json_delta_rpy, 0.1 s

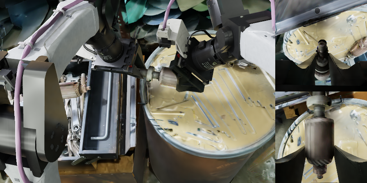R 379 -25 113, 14 69 -71, 97 -23 -2, 49. L 402 79 113, 12 -20 -97, 96 -23 16, 23. Camera -1 7 697, 51 11 -86, 5 -99 -9

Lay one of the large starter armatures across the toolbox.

{"right": {"position": {"x": -0.8, "y": 8.4, "z": 0.7}, "rotation": {"roll": 0.2, "pitch": -0.2, "yaw": 0.4}, "grip": 0.06}, "left": {"position": {"x": -1.8, "y": 8.4, "z": 0.8}, "rotation": {"roll": 0.1, "pitch": -0.2, "yaw": 0.4}, "grip": 0.00}}
